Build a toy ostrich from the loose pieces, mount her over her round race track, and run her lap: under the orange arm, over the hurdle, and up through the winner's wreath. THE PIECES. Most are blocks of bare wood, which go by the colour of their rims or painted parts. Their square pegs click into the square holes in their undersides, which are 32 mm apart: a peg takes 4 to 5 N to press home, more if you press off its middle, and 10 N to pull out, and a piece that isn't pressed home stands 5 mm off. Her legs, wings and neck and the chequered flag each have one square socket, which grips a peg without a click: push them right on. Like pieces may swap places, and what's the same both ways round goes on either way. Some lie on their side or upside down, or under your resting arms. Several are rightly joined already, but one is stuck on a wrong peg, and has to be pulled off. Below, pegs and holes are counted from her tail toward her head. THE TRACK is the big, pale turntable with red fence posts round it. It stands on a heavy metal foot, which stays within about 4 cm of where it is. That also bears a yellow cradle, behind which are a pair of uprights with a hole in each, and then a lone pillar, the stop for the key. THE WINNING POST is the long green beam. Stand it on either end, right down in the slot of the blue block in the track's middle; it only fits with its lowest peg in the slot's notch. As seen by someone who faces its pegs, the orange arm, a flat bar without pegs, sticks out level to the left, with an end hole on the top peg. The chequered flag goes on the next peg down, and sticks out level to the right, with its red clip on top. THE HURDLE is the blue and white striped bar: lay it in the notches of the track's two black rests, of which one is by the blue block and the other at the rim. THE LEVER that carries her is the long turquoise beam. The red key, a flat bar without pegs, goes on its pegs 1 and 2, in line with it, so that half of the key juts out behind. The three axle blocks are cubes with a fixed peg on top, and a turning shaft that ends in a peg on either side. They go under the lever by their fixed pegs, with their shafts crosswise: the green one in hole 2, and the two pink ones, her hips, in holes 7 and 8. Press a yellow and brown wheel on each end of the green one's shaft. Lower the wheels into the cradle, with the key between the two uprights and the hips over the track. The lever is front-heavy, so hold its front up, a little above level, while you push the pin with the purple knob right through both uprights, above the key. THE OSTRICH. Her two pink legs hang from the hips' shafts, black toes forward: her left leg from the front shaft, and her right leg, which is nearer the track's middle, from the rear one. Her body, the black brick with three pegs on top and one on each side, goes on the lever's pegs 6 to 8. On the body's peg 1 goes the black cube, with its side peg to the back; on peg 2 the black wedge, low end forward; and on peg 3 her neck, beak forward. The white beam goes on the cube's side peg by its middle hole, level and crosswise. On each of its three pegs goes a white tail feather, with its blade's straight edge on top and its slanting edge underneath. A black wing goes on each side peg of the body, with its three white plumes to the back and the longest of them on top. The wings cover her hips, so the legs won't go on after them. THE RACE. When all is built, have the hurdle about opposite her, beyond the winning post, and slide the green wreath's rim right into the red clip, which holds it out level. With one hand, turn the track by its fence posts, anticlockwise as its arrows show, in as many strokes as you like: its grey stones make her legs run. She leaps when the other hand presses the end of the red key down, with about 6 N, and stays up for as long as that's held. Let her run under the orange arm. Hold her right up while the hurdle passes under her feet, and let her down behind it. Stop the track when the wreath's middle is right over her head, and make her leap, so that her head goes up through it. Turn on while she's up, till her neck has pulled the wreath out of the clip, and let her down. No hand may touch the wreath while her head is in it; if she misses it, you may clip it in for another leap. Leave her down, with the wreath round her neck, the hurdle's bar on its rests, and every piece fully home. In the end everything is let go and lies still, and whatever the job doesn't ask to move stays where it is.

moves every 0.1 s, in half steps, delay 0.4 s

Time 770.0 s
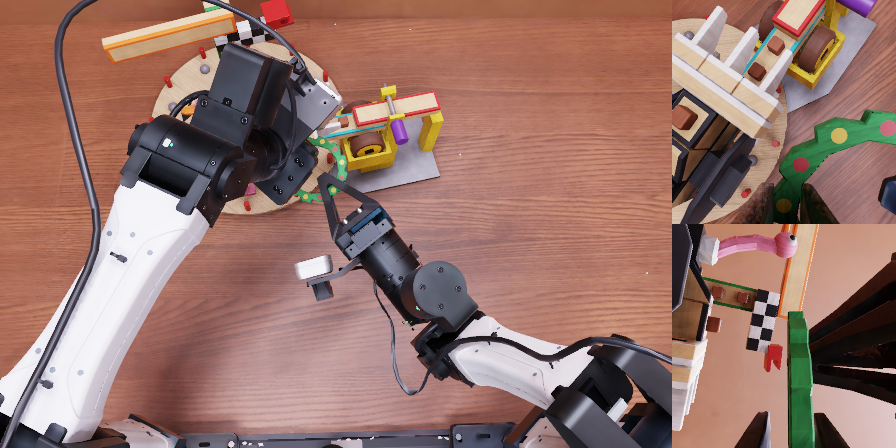C571 R501654323438483576487406469012 L493653332528584545574511434012

R499502498500500500495 L502500499499500498519
R499502498500500500504 L502500499499500498519
L502500499500500500510
hold
hold
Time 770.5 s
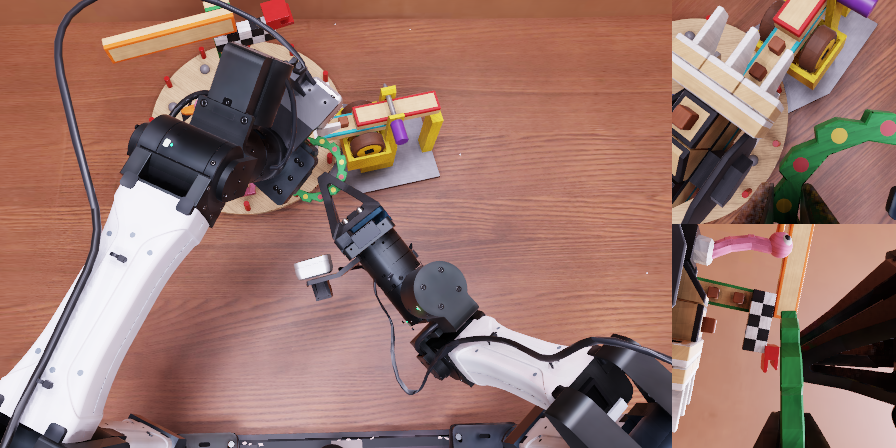C571 R501653323437482576488406468006 L493653332528584546574511434020

hold
hold
R497504499
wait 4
L493474492501500497500
L485446484503500497500
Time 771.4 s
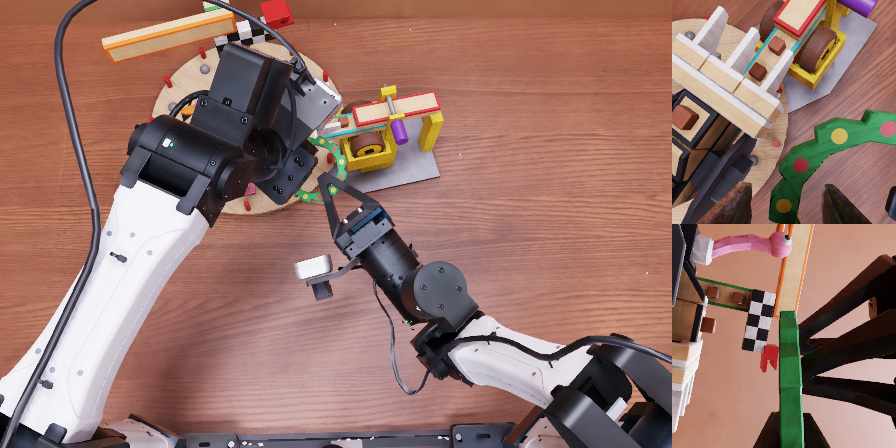C571 R501653323437482576488406468006 L493653332528584546574511434030

L488450485
L474452478505498496500
L455460470499494498500
L444460465497492499500
L435474475499488496500
L426496481498486494500
L418520480492482495500
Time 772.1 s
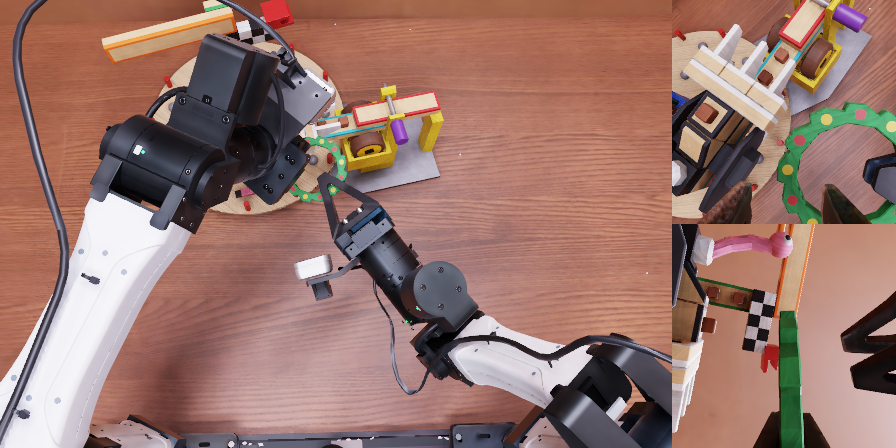C571 R501653323437482576488406468006 L489643328528583548575512435030

L444538481487490499500
L448546486487490499500
L437550487488486496500
L420550487490480495500
L449538489492488495500
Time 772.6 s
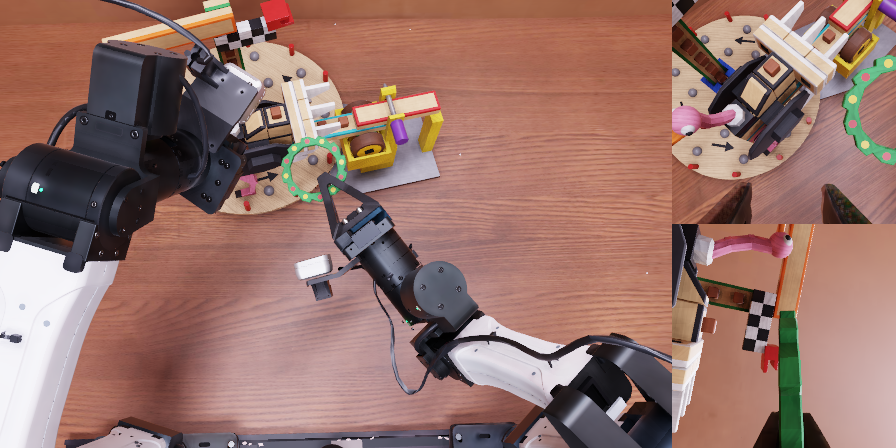C571 R501653323437482576488406468006 L473636325524580555584511447030

L453544494493490494500
L445556501493488494500
L429566503493482492500
L455556500491490493500
R514492503 L460560500491492493500
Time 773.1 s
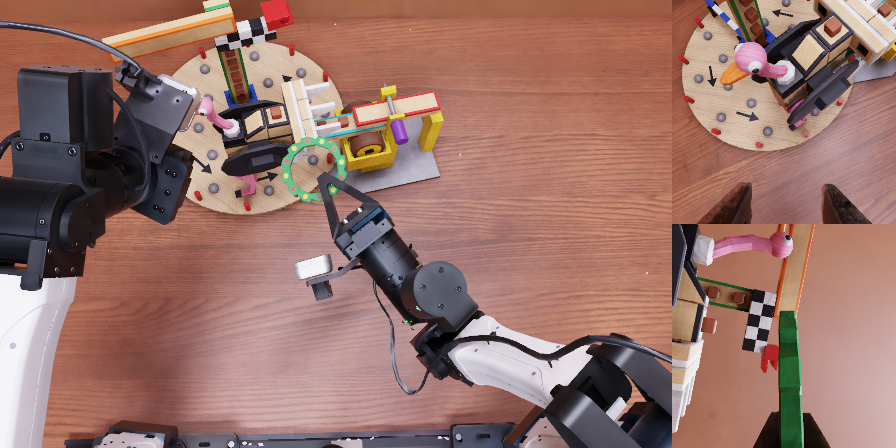C571 R501653323437482576488406468006 L460639323519579558590509458030

R529484508499504503500 L455566506495490493500
R540476510500506504500 L440578510495486491500
R531474503500504506500 L462568501491492493500
R526482522496506506500 L465570503488496492500
R521490545489510504500 L461576510490496491500
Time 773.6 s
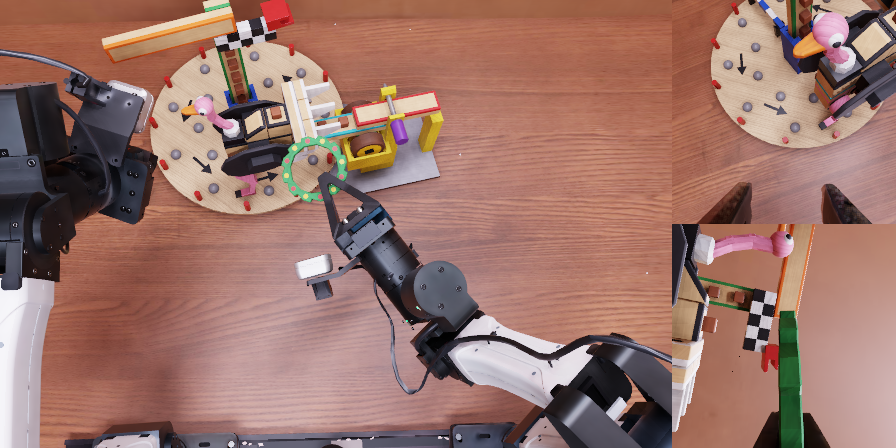C571 R502654324438484577487406469006 L447645326513577562595508471030

R524480564486516508500 L447592513488492490500
R516470554491512510500 L462592508486494490500
R518476559491514510500 L463594510488496490500
R522484571486518508500 L458590514492496490500
R524486581484520508500 L448598515489494489500
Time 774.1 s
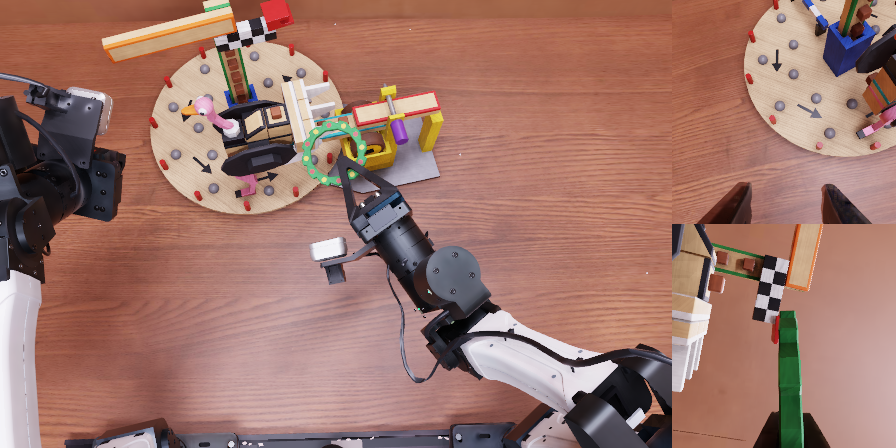C571 R508651332444486582486404474006 L434654330508576565598506481030

R523480562489518511500 L464592507487498488500
R527478565489520511500 L472592517489502489500
R529478572487520511500 L475590531494506489500
R534470585487524511500 L474600538491506488500
R527474560492518512500 L487592518487506488500
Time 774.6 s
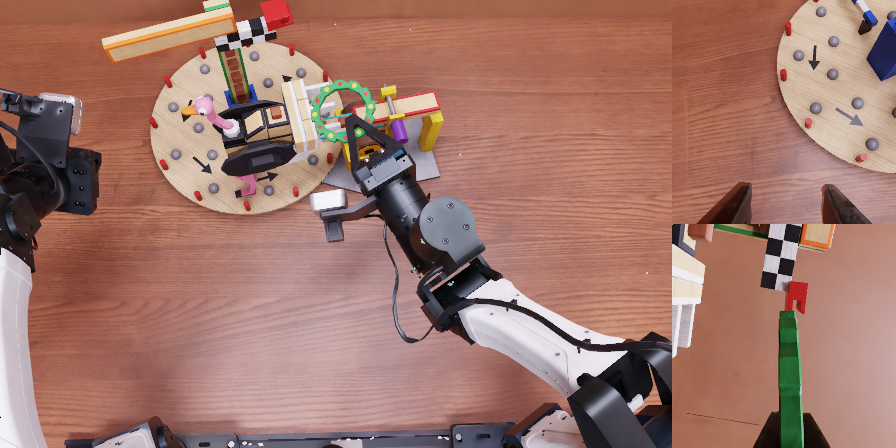C571 R510649343451492587486403483006 L424663334505575566599504488030

R522474558493518511500 L495582526489508489500
R521480567491518510500 L495570544496510491500
R525478584489522511500 L493574560499512492500
R525478561493518511500 L497558544497512493500
R511480558495516510500 L499548548500512494500
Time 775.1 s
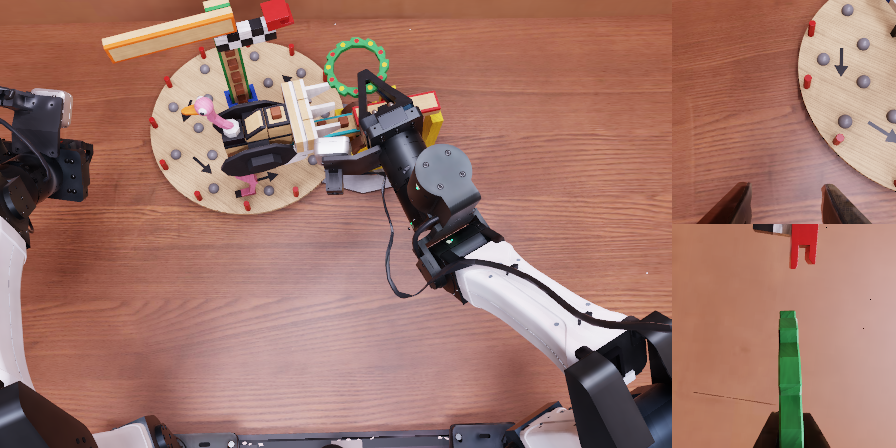C571 R513646356460497592487401491006 L418672343507573568599503487030

R496486563495512508500 L498548558502514495500
R489488579495512508500 L498562569502514493500
R498492556496512506500 L505562543497512493500
R487492535498508505500 L515558546497516493500
R474492521500506504500 L523552560500518494500
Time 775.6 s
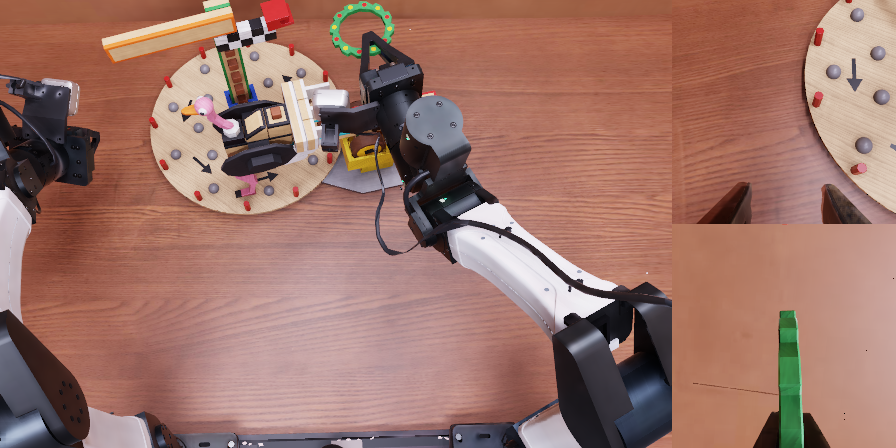C571 R513643369468501595490401497006 L415680354510571570599502483030

R458494520500504504500 L526558576500520494500
R464500512 L527556548495518493500
R472500504 L533554547496518495500
R481496501500506504500 L539546558499520496500
R480492499501508504500 L550552569498522494500
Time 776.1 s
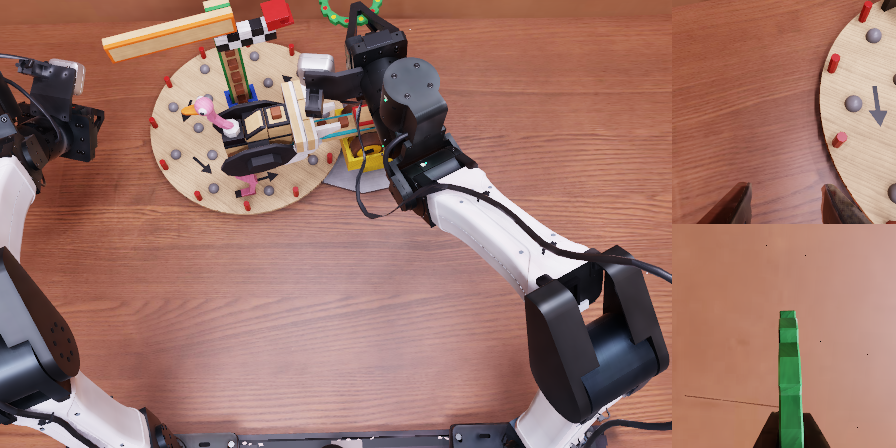C571 R508643378470502595491400499006 L415689368517570570597501476030

R483494500500506504500 L542552544493518494500
R492494501500506504500 L545554539492518495500
R500490504501504504500 L547550546493518494500
R500492504 L553550555494520496500
R499492503 L551556539492518495500
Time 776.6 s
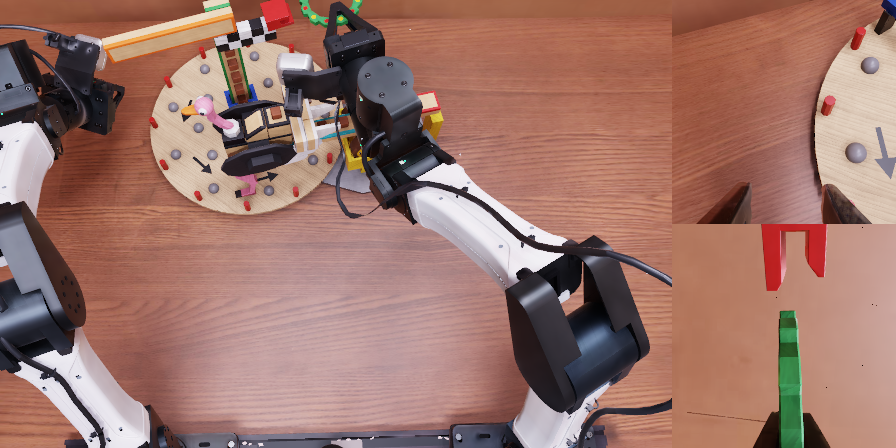C571 R504644377471502596491400499006 L420693380523569569595501468030

R499492503 L543558529492514495500
R499492503 L534556523492510495500
R499492503 L531556520492510495500
R499492503 L531556514492510495500
R499492503 L528556511492508495500
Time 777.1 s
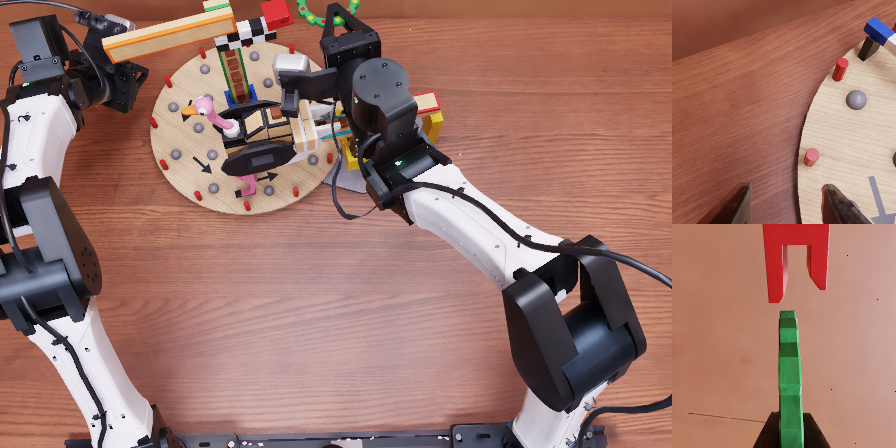C571 R504644377471502596491400499006 L427695390528568568592502461030

R498494501 L526554507492508495500
R498496501 L522550500490506495500
L523550500490506495500
L524548502492504495500
L527548503492504495500
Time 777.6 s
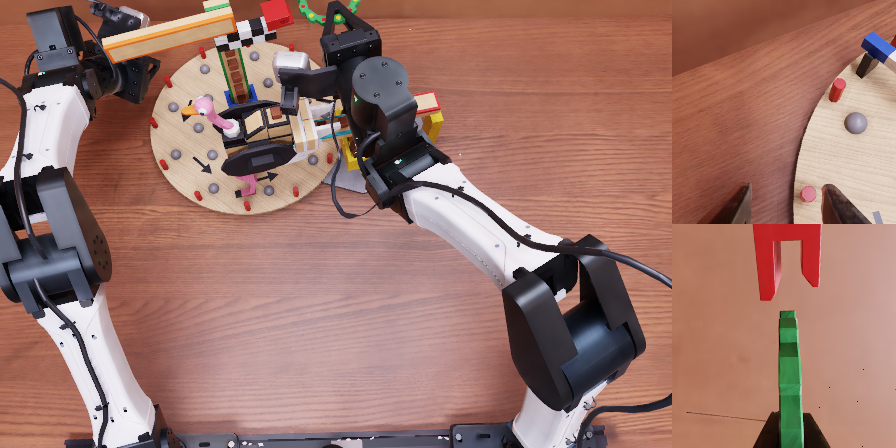C571 R504643378472501596492400499006 L430698395529568568591502458030

L525550503492504495500
L518546502492502495500
L512546498492502495500
L509544496492502497500
L509544496492502497500
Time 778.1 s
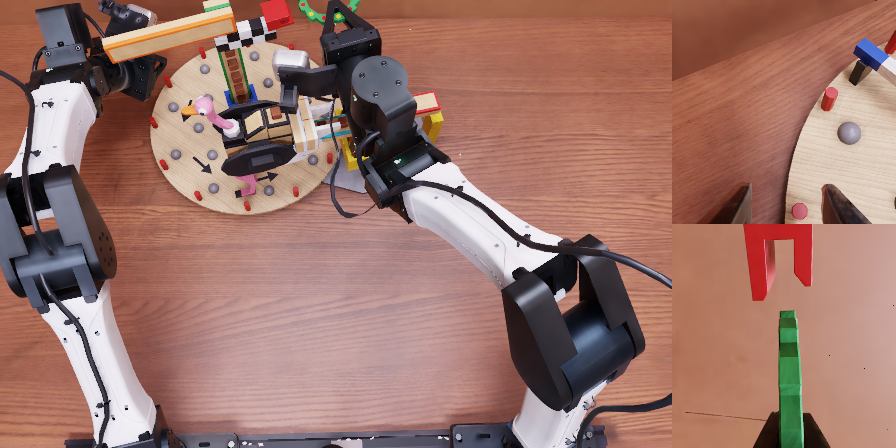C571 R504643378472501596492400499006 L432698397531568567590502457030

L509544496492502497500
L509544496492502497500
L509544496492502497500
L509544496492502497500
L509540495492502497500
L507524497494502496500
L506508498
hold
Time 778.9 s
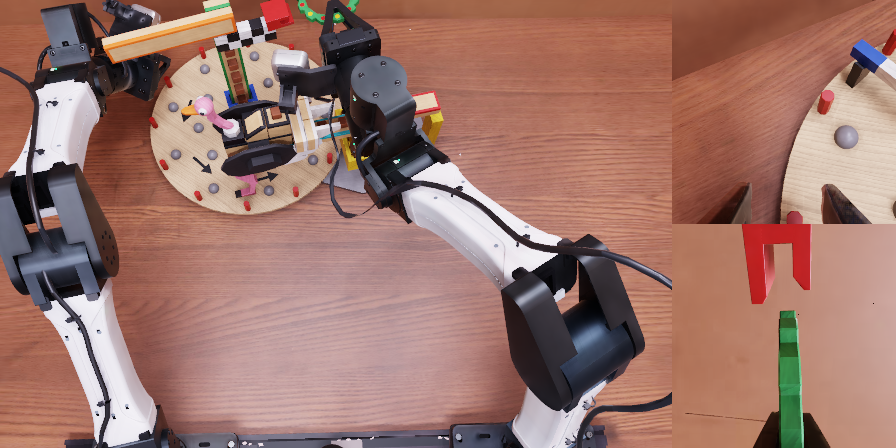C571 R504643378472501596493400499006 L433702397531569566590501457030

L504500499
L506500498
L505502496
L505504496
L505504496
